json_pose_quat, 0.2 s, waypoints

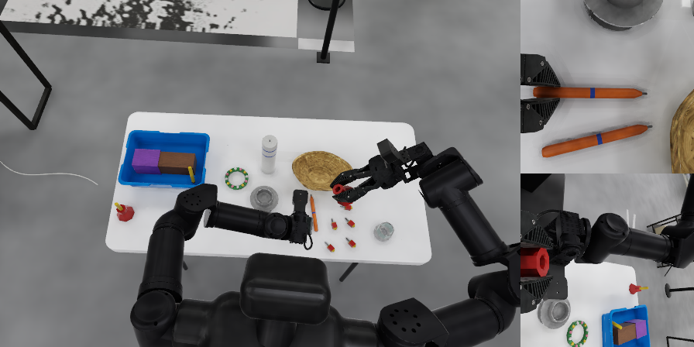R 408 -163 336, -22 76 -61, 97 17 -15, 33. L 392 -79 19, 25 0 -97, -3 -100 0, 14. Camera -26 35 1298, 44 3 -90, 9 -100 1
{"right": {"position": [0.408, -0.163, 0.336], "rotation": [0.377, -0.603, -0.665, -0.229], "gripper": 0.033}, "left": {"position": [0.392, -0.079, 0.019], "rotation": [0.000, 0.992, -0.016, 0.127], "gripper": 0.014}}

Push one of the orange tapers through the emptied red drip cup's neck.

{"right": {"gripper": 0.018}, "left": {"position": [0.392, -0.072, 0.033], "rotation": [0.001, 0.991, -0.022, 0.133], "gripper": 0.000}}
